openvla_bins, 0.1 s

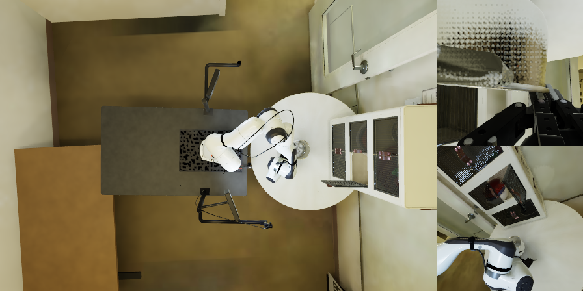R 541 -6 1878, 58 -68 44, -75 -66 -3, 6. Camera 2016, -1 2 -100

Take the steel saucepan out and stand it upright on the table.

127 128 133 128 127 128 0
